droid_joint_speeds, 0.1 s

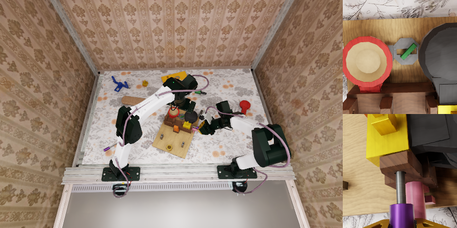R joints 14 82 37 -24 -46 -34, 227 -126 72, 5 75 -66, 85 -38 -37, 15. L joints -48 120 116 -72 -7 -24, 323 -24 168, 25 -11 -96, -40 -92 0, 92. Camera -169 16 958, 49 2 -87, -1 -100 -3

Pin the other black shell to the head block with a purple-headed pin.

[0.04, 0.04, 0.02, 0.05, -0.01, 0.04, 0.88, 0.00, 0.00, 0.00, 0.00, 0.00, 0.00, 0.00]
